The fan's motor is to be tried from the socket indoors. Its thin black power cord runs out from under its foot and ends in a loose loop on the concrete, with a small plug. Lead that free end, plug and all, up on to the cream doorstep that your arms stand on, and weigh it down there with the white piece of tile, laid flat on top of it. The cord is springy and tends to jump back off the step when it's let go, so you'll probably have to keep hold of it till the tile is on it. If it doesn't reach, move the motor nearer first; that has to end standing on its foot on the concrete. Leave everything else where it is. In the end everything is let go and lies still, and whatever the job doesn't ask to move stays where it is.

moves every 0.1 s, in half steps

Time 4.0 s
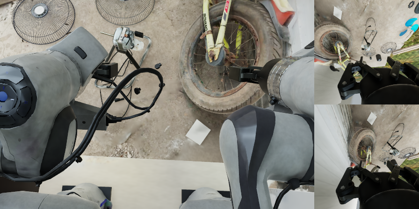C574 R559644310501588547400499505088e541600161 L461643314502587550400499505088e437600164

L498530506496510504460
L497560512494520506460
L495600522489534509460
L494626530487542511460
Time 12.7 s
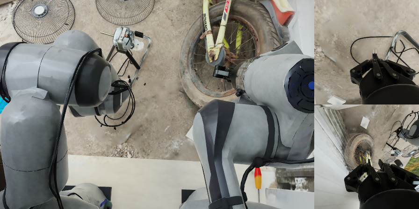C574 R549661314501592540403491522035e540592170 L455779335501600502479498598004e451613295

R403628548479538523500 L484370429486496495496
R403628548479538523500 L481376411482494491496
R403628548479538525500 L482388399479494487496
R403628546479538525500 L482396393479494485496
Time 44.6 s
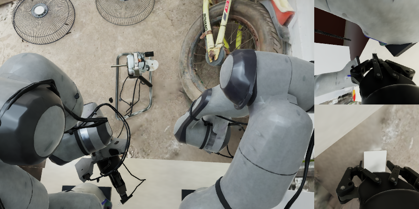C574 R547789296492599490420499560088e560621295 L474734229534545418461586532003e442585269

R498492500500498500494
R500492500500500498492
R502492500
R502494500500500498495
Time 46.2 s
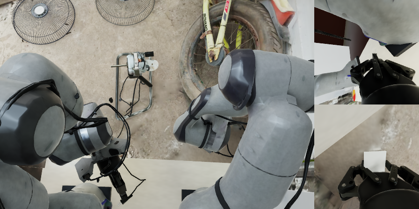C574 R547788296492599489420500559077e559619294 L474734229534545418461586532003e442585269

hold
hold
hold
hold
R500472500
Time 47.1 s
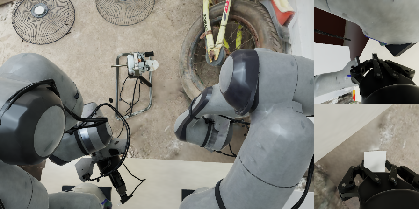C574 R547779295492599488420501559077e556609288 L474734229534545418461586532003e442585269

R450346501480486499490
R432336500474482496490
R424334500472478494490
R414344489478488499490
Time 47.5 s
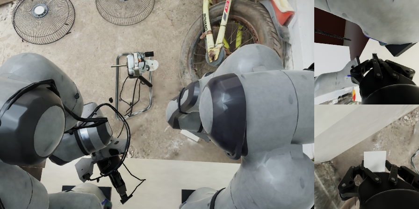C574 R536757295495596472415510552077e544589271 L474734229534545418461586532003e442585269

R409360481484496505490
R406384466491510516490
R400404458495522522490
R408424459499522522490
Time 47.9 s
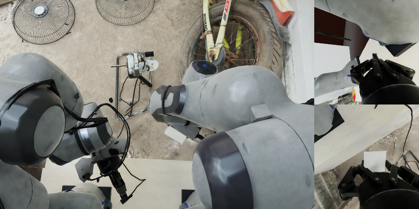C574 R520740289486593465418509557077e539578252 L474734229534545418461586532003e442585269

R418438465503518520490
R426444472503516520490
R447458485505510514490
R447462481505512514490
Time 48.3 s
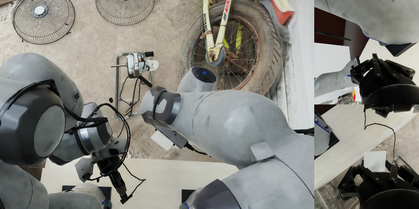C574 R508733283474591467424502565077e537575240 L474734229534545418461586532003e442585269

R441466475505514514490
R432466466503518514490
R451474477505512510490
R454484469506516502490
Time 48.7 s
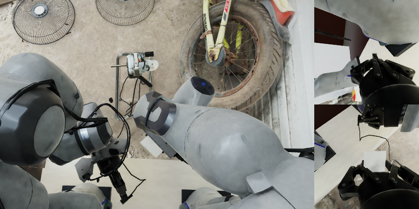C574 R500730277466589468430499572077e537574234 L474734229534545418461586532003e442585269

R454492461506524494490
R456500459505526490490
R457508451505530486490
R455512449505532486490
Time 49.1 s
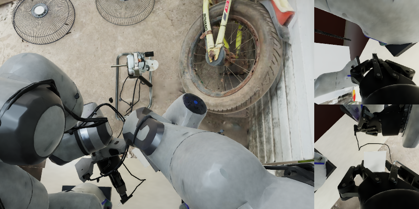C574 R491731267464589473442501582077e535573227 L474734229534545418461586532003e442585269

R457516449507532486490
R459518448507528486490
R463518450507524488490
R466516458507518490490
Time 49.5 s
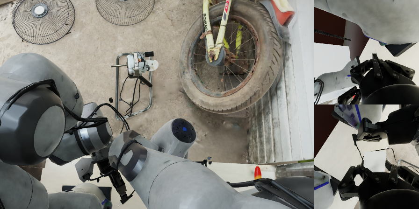C574 R486734257465591479456503590077e532574223 L474734229534545418461586532003e442585269

R474516464508512492490
R480518471508506492490
R484518473506502494490
R485518477506498494490
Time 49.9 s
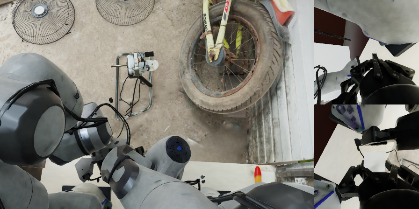C574 R484735251466593485461501592077e531574221 L474734229534545418461586532003e442585269

R485516483504496496490
R484518493504494496490
R484518499502494498490
R482520505
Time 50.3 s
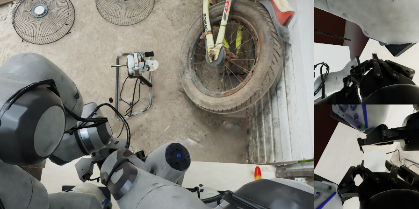C574 R485737249468593486461500592077e529574222 L474734229534545418461586532003e442585269

R478520507
R477522509
R475522511
R477518513
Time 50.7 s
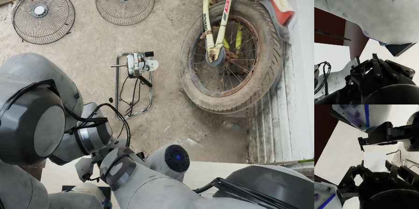C574 R485738248468594485460500592077e527575226 L474734229534545418461586532003e442585269

R479516515
R479512517
R479508519
R481508519
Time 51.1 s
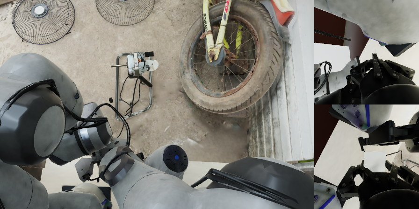C574 R484739248468594485459501591077e526575228 L474734229534545417461586532003e442585269

R481506519
R483508515
R487508509
R494506502
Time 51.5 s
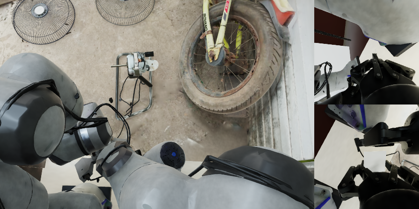C574 R482740250468594486459500591077e524576231 L474734229534545417461586532003e442585269

R498504498
hold
R502496498
R502496498
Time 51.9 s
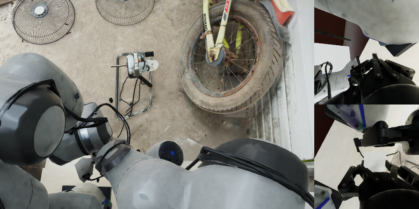C574 R482741250468594485459501591077e523576233 L474734229534545417461586532003e442585269

R502496498
R502496498502500500514
R502494500502500500511 L500498500
R502496500502500500511 L500500500500500500521
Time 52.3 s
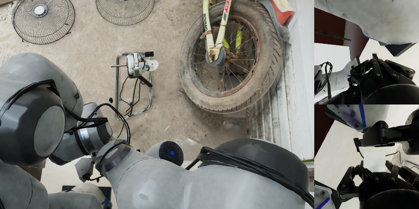C574 R482741250468594485459501591082e523576233 L474734229534545417461586532003e442585269

R502496500502500500506 L500500500500500500521
R502496500 L500500500500500500521
R502494500 L500498500500500500509
R500488502 L493488512
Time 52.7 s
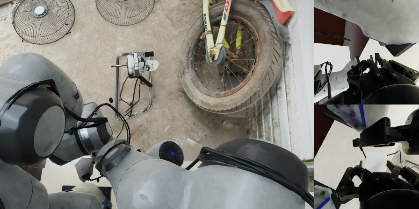C574 R482740250468594485460501591088e523576233 L474734229534545417461586532023e442585269

R500482504 L489478523
R500478506 L484462541
R504474504 L481448557
R513470525494492500500 L476436573504498502500
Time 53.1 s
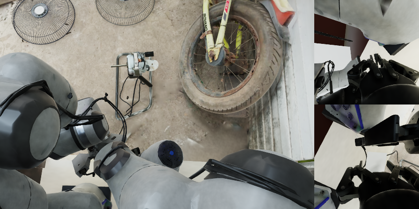C574 R481738252468594487459499591088e526575230 L471731234534544417462587531023e441583265

R520468543490486499500 L473432583508498506500
R532462570486482499500 L467428592514498509500
R545458593484480501500 L464428598517498513500
R566450602482476505500 L465432592517498513500
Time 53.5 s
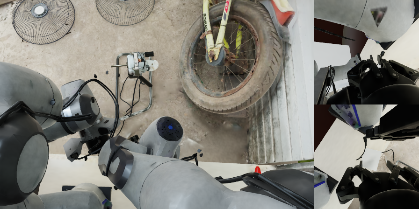C574 R484732262470593479448503586088e532574225 L466722247533550420459584535023e440578254

R580444607481470509500 L469438584515498513500
R578444599483470511500 L476450567512498509500
R573446590487472511500 L483460551510498507500
R558460567489476509500 L492472532504500504500
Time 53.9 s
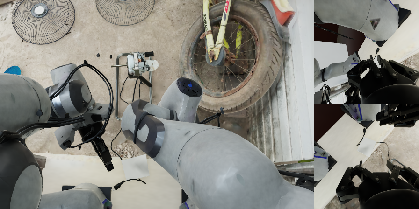C574 R494724277468590469437504577088e537573226 L462716256531557424455579541023e440575245

R549472549490478505500 L497480518
R534486528492484502500 L501486510
R525496513492490500500 L502488508
R522504505492494498500 L504488508
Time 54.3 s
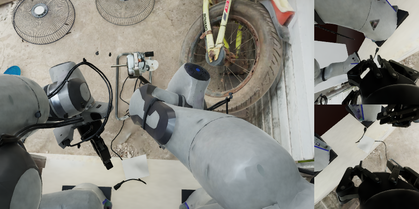C574 R496720281468589467432503573088e538573227 L462716257531557424455579541023e440575244

R522508501492494498500 L504488508
R522508501492496498500 L504488508
R522508503492496498500 L502492506
R520508505494498498500 L502496504
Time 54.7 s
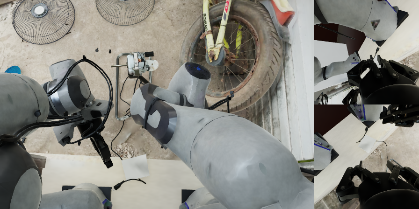C574 R498720281469588465431504572088e538573227 L462714258531557424454579540023e440575244

R514508505
R506506504
R500504500
hold
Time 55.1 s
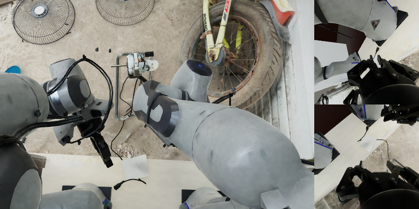C574 R499722282469588463431506572088e538573230 L462714258531557424454579541023e440575244

hold
hold
hold
hold
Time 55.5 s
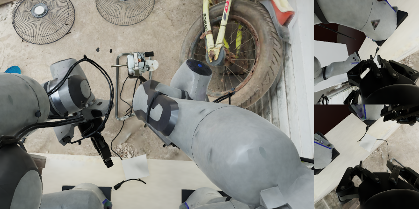C574 R499722282469588463431506572088e538573230 L462714258530557424454579541023e441575244

hold
hold
hold
hold
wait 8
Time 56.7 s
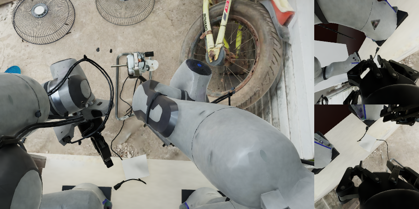C574 R499721282469588464431505572088e538573230 L462714258530557424454579541023e441575244

R502502496
R502502496
hold
hold
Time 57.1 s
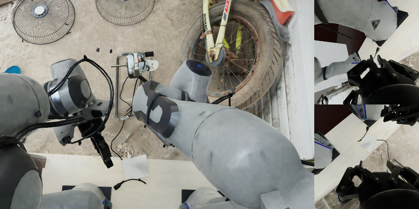C574 R499721281469588463431506572088e538573230 L462714258530557424454579541023e441575244

hold
hold
hold
hold
